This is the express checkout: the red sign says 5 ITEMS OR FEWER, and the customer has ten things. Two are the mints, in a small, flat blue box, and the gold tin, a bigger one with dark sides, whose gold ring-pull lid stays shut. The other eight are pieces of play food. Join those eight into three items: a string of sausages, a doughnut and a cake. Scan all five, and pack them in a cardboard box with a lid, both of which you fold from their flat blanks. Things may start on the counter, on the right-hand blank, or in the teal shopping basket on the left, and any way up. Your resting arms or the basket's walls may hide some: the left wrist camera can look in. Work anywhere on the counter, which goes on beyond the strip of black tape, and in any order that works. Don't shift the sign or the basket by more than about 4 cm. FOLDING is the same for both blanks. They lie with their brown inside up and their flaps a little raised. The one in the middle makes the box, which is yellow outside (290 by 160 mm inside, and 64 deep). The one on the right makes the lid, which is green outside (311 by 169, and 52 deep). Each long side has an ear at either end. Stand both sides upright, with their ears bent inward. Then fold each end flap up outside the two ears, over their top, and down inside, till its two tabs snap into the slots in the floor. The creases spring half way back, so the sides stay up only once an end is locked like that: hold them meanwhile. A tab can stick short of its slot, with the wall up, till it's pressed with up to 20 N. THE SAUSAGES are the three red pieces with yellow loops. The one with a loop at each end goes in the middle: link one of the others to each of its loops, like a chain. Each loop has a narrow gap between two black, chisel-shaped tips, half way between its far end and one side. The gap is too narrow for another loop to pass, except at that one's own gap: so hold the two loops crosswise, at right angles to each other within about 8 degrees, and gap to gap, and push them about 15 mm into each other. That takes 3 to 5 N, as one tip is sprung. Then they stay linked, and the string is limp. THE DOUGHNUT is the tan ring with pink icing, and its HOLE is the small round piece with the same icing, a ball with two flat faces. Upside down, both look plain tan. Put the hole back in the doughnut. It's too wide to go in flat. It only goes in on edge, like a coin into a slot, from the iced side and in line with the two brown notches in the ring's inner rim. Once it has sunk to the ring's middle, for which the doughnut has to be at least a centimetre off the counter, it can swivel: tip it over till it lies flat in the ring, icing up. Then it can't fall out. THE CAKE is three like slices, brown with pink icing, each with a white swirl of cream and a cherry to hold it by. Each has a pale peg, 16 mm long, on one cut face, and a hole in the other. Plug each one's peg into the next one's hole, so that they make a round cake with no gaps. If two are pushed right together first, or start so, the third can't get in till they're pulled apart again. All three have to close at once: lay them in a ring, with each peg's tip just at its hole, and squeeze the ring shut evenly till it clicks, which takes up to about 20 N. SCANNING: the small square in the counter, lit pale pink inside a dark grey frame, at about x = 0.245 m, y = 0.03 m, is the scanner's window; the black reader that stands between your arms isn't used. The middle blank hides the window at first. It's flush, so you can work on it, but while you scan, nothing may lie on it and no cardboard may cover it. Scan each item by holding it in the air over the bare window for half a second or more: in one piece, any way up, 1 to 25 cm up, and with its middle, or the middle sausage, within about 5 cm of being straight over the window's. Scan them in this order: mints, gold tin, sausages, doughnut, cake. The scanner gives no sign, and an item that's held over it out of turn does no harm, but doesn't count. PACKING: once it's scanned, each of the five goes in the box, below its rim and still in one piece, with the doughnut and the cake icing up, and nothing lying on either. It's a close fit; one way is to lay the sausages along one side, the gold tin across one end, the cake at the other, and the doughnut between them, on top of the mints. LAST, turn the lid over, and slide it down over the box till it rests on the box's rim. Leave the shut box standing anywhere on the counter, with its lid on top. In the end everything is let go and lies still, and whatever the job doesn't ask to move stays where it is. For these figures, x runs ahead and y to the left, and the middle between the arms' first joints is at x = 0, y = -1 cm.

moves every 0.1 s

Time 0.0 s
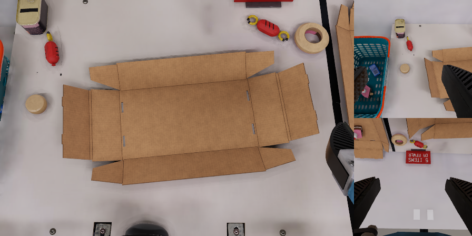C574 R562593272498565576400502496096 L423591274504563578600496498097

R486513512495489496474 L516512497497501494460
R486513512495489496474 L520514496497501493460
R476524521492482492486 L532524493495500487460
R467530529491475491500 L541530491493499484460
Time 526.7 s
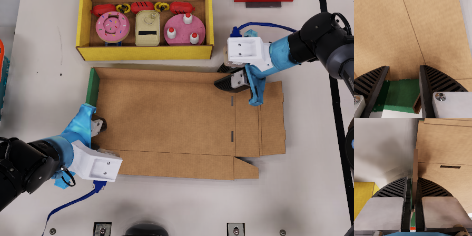C574 R522668319438578497502498400004 L454663284517592536462539416037

R505502502 L492506490496499502500
R505502503 L492506490496499502500
R505502502 L492506490496499502500
R505502502 L492506490496499502500
R505502502 L492506490496499502500
R505502503 L493506491497499502500
R505502503 L494505492497500502500
R505502503 L494505492497500502500
R505502502 L495504493497500502500
R505502502 L495504493497500502500
R505502502 L495504493497499502500
R505502503 L495504493497499502500
R505502503 L495504493497499502500
R505502503 L495504493498500502500
R505502503 L495504493
R505502503 L495504493
R505502502 L495504493
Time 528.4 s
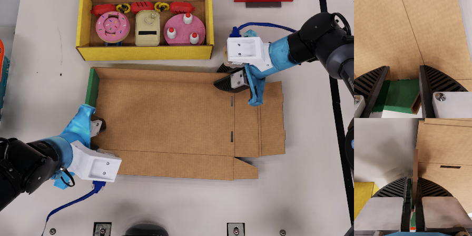C574 R522668319438578497502497400004 L454663284517592535462539416037

R505502502 L495504493498500502500
R505502503 L496504494
R506502503 L497503495
R506502503 L498502496
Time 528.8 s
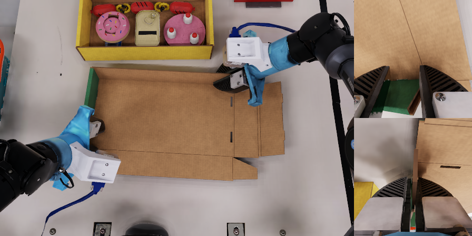C574 R521668319438578497502497400004 L453664283516592535462539416037

R506502503 L498503496
R506502504 L498503496
R506501504 L498503496
R506502503 L498502496
R505502503 L498503496
R505502503 L498503496
R506502503 L498502496
R506502503 L498502496
R506502503 L498502496
R506502503 L500502495
R506502503 L502502495
R505502503 L503502493498500501505
R506502503 L503501491498500500505
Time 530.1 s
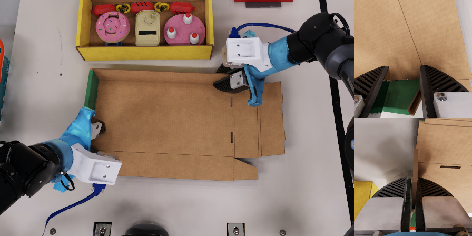C574 R521668319438578496503497400004 L454664282516593534462538416039

R506502503500503499497 L501501490
R506502504500504499497 L499501490
R506502505500504499497 L499501492
R507502506500504499497 L499501494
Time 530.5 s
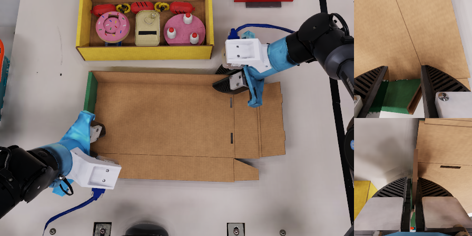C574 R521668318438578496504497400004 L454664281516593534461538416041

R507502506500504499497 L500502496
R507502506500504499497 L500502496
R507502506500504499497 L500502496
R507502506500504499497 L500502496
R507502506500504499497 L500502496
R507502505500504499497 L500502496
R507502505499504499497 L500502497
R507502505499505499497 L500502497
R507502506500505499497 L500501497
R507503505499504499497 L500501497
R507502506500504499497 L500501497
R507502506500505499497 L500501497
R507503505499505499497 L500501498
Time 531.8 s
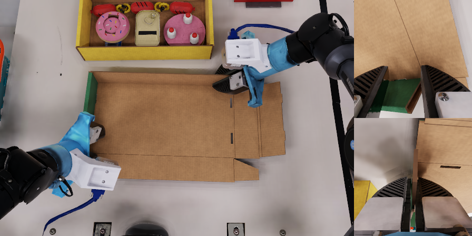C574 R521668318438578495504498400004 L453664280516593534461537416041

R507502506500505499497 L500501498
R507502507500505499497
R507502507500505499497
R507502507500505499497
R507502507500505499497
R508502508501505499497 L501500497500499500505
R509503509502505499497 L503499496500499500505
R509503509501505499497 L503498495
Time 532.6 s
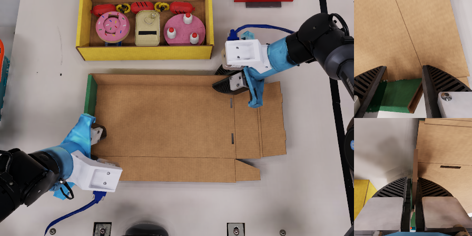C574 R521668318438578495506499400004 L454664279516593533462537415045

R509503509501506499497 L503497495500499501500
R509502510500507499497 L503497498
R509503510500507499497 L505495503
R509503510500508499497 L505495505503500498500
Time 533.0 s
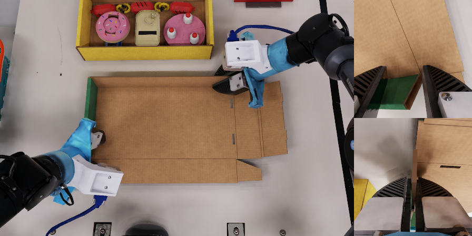C574 R521668318438578495507499400004 L454664276513594531463534414045

R508503509500508499497 L505495506503501498500
R508503509500508499497 L505495506503501498500
R508503509500508499497 L505495506503501498500
R508503509500508499497 L505495506503500498500
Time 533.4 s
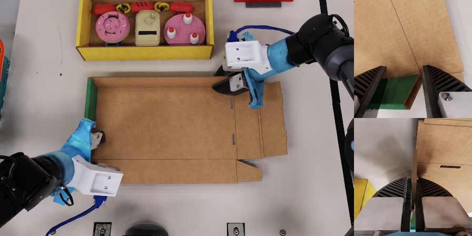C574 R521668317438578495507499400004 L453664276513594531463534414045

R508503509500508499497 L505495506503500498500
R508503510500508499497 L505495506503501498500
R508503510500508499497 L505495506503501498500
R508503510500508499497 L505495506503501499500
R508503510500508499497 L505495506503501498500
R508503510500508499497 L505495506503501498500
R508503510500508499497 L505495506503501499500
R508503510500508499497 L505495507503501498500
R508503510500508499497 L505495506503501498500
R508503510500508499497 L505495506503501498500
R508503510500507499497 L505495507503501498500
R508503510500508499497 L505495507503501498500
R508503510500508499497 L505495507503501498500
R508503510500507499497 L505495507503501498500
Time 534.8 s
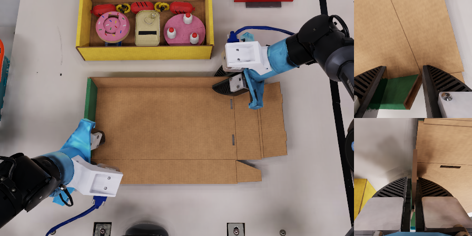C574 R521668317438578495507499400004 L453664276513594532463534414045

R508503510500507498497 L505495507503500498500
R508503510500508499497 L505495506
R508503510500508499497 L504496505
R508503510500507499497 L504496505
R508503510500507499497 L504496505
R508503510500508499497 L504495505
R508503510500508498497 L504496505
R508503510500507498497 L504496505
R508503510500508499497 L504496505
R508502511500508499497 L504496505
R508503510500507499497 L504496505
R508503510500507499497 L504496505
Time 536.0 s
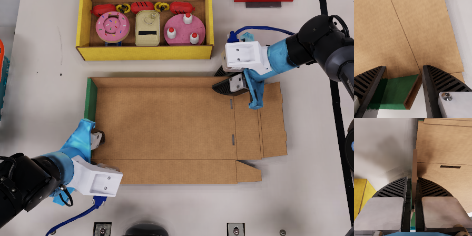C574 R521668317438578495507499400004 L453664276513594532463534414045

R508503510500508499497 L504496505
R508502510500508499497 L504496504
R508503510500507498497 L504496504
R508503510500507498497 L504496504
R508502511500508499497 L504496504
R508503510500508499497 L504496504
R508503510500507498497 L504497504
R508503510500507498497 L504497504
R508502510500507499497 L504497504
R508503510500507499497 L503497503
R508503510500507498497 L503498503
R508503510500507498497 L502499503501501500493
R508503510500507499497 L502499503501501500493
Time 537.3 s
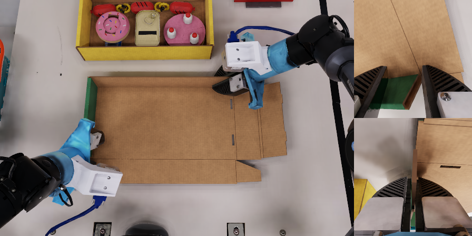C574 R521668317438578495506499400004 L453664276513594532463534414042

R508503510500507499497 L502500503501501500492
R508503510500507498497 L503500503502500499495
R508503510500507498497 L503500502502500499493
R508503510500506499497 L503501502502500499494
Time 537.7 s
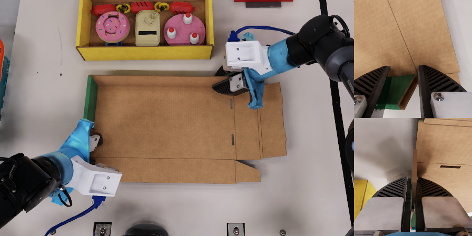C574 R521668317438578496505499400004 L452665276512594532463534414033

R508503509500506499497 L503501502502501499493
R508503509500506499497 L503500502
R508503509500506499497 L503500502
R507503509500506499497 L504499503
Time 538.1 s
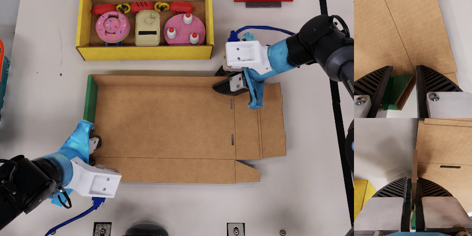C574 R521668317438578496505499400004 L452665276512594532463534414029

R507503508500506499497 L504499503
R508503509500506499497 L504499503
R508503509500506499497 L504499503
R507503509500506499497 L504499503
R507503508500506499497 L504499503
R508503508500506499497 L504499503
R508503509500506499497 L504499503
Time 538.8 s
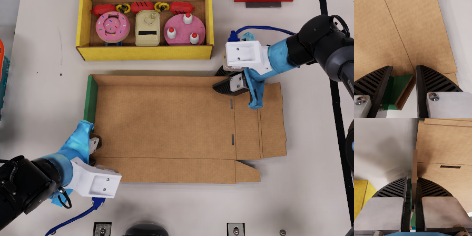C574 R521668317438578496505499400004 L452665276512594533462535414029

R507503509500506499497 L504499503
R506503509500506499497 L503499502
R506503508500506499497 L503499502
R506503509500506499497 L503499502
R506503509500506499497 L503499502
R506503509500506499497 L503499502
R506503508500506499497 L502499502
R506503508500506499497 L502499502
R506503509500506499497 L502499502
R506503509500506499497 L502499502
R506502509500506499497 L501499502
R506503508500506499497 L501499502
R506503508500506499497 L501499501
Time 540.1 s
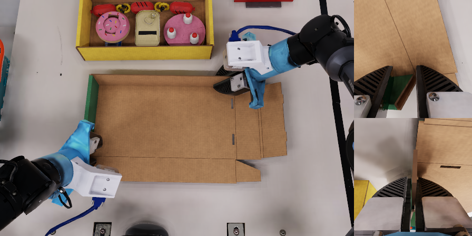C574 R521668318438578496505499400004 L453665276513593534462536415028

R506503508500505499497 L502499501
R506503509500506499497
R505503509500506499497
R505503508500506499497
R506503508500506499497 L499501499
R506503509500506499497
R506503509500506499497 L499502499
R505504509500506499497 L499502499499499500500
R505505509500506499497 L499503500
R505505509500506499497 L500503500500499499493
R506505509500506499497 L500504500500499498493
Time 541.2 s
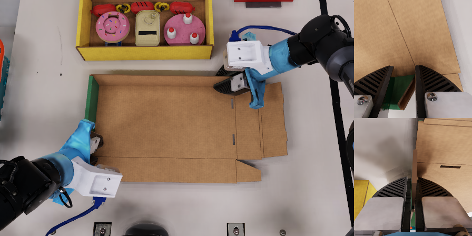C574 R521668318438578496505499400004 L453665277514593534462537415025

R506506509500506499497 L501504501500499498493
R506506509500506499497 L501503502500498498495
R506507509500506499497 L500503502500497497493
R506507509500506499497 L500504502500497497493
